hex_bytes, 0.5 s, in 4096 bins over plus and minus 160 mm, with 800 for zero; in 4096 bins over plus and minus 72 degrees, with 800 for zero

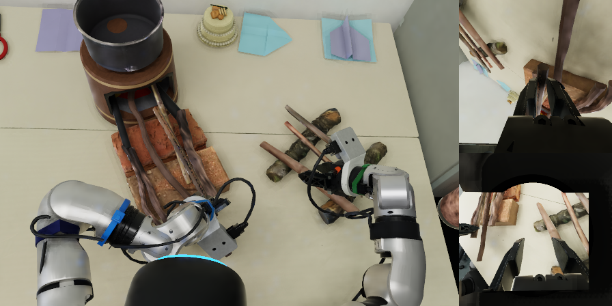R 219 731 334, -58 69 43, 79 34 51, 48. L 14 749 267, 22 84 49, -77 46 -44, 14. Camera 847, 7 89 45, 100 -7 0

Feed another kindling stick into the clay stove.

73795A88C74071E57D6537FB7FB7FA8037FD7FAFFF
